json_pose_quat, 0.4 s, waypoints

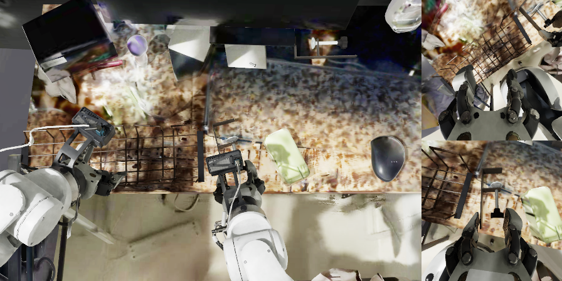R 452 -45 20, 77 17 -61, 29 -95 11, 53. L 417 207 137, 50 -28 -82, -48 -88 0, 66. Camera 187 -12 1055, 30 2 -95, 7 -100 0
{"right": {"position": [0.452, -0.045, 0.020], "rotation": [0.016, -0.883, -0.157, -0.441], "gripper": 0.053}, "left": {"position": [0.417, 0.207, 0.137], "rotation": [0.075, 0.924, -0.236, 0.291], "gripper": 0.066}}

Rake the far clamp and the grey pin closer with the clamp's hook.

{"right": {"position": [0.453, -0.047, 0.029], "gripper": 0.012}}
